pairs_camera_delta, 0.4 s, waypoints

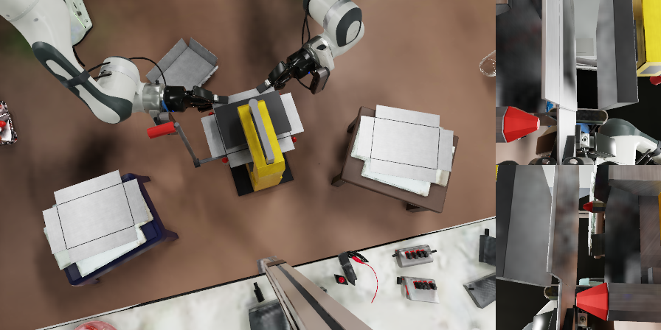R -70 -187 943, 100 4 -3, 2 24 97, 3. L 40 -221 951, -82 56 -11, -2 -22 -97, 3. Camera 1078, 0 -21 -98

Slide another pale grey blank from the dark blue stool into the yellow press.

R: position x=+1 y=+6 z=+20 rotation rx=+0.0 ry=+0.2 rz=+0.0 grip=-3 | L: position x=+0 y=+6 z=+20 rotation rx=-0.1 ry=-0.3 rz=+0.0 grip=-3
